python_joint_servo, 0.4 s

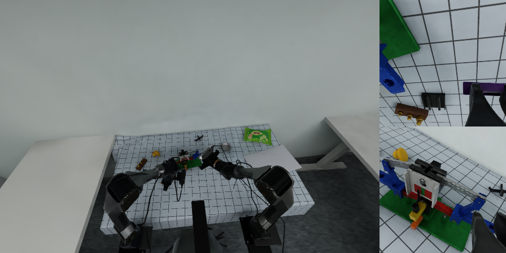R joints 33 98 -36 -4 -27 -6, 353 -66 190, 71 49 -50, 62 -78 13, 15. L joints -43 102 -56 19 56 45, 241 151 112, 7 28 -96, -99 17 -3, 23. Camera -113 7 984, 66 -1 -75, -5 -100 -3
right.servo_j([0.582, 1.708, -0.631, -0.077, -0.473, -0.100])
right.gripper.move(0.015)
left.servo_j([-0.745, 1.773, -0.976, 0.325, 0.980, 0.780])
left.gripper.move(0.023)

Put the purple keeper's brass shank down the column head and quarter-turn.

right.servo_j([0.586, 1.717, -0.630, -0.081, -0.486, -0.101])
left.servo_j([-0.604, 1.669, -1.070, -0.030, 0.948, 1.023])
left.gripper.move(0.000)
